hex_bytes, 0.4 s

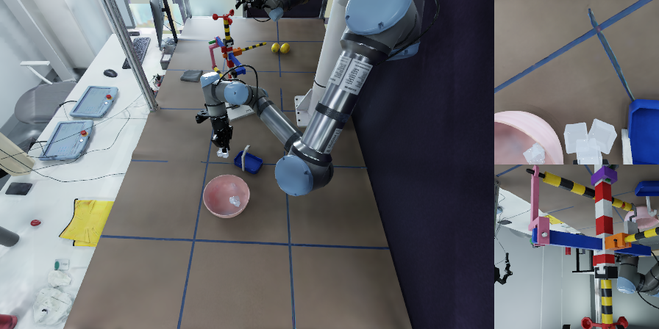R -37 537 1339, -50 22 -84, 86 -1 -51, 44. L -108 846 686, 13 93 -34, 49 24 84, 20. Camera 1016, -1 82 58, 100 2 0

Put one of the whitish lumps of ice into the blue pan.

8008008008008008007E27F97FA804812808800FFF
